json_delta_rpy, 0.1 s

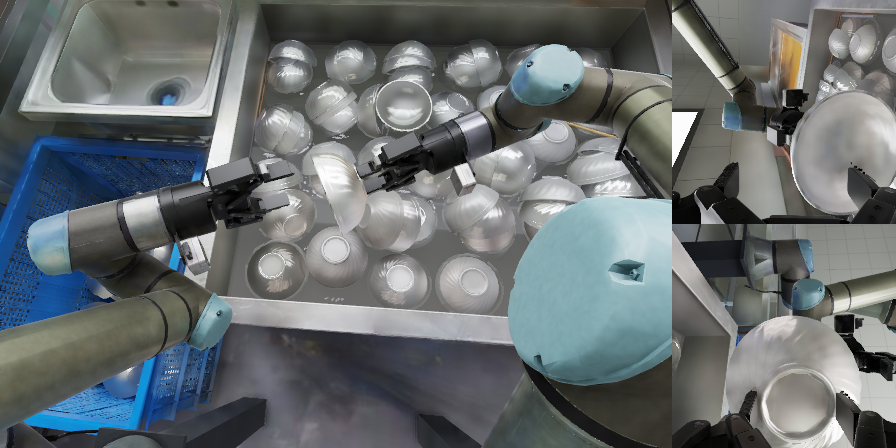R 521 -43 334, -42 90 -7, -3 7 100, 64. L 471 65 413, 41 -89 -19, -8 17 -98, 88. Camera 246 -47 901, 32 7 -94, 7 -100 -5

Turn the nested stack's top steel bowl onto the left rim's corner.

{"right": {"grip": 0.28}, "left": {"grip": 0.95}}
